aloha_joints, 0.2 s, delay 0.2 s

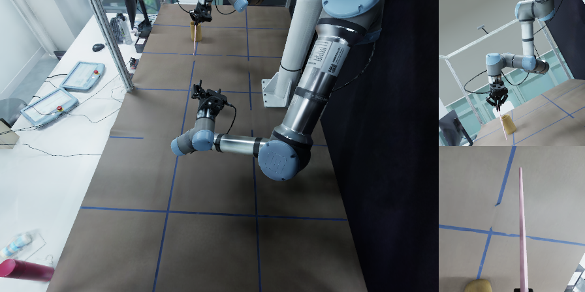R joints 47 -63 116 -110 91 -50, 569 -347 260, 39 -31 -87, 91 28 31, 8. L joints -58 -109 -71 -243 -127 -20, 436 341 344, -2 -100 0, -88 2 -47, 88. Camera 372 1118 1010, 2 -57 -82, -100 -3 1
[-1.015, -1.896, -1.240, -4.240, -2.208, -0.348, 1.00, 0.824, -1.099, 2.021, -1.915, 1.582, -0.880, 0.09]

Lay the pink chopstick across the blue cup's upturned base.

[-1.015, -1.896, -1.240, -4.240, -2.208, -0.348, 1.00, 0.610, -1.035, 2.023, -1.760, 1.560, -0.376, 0.00]
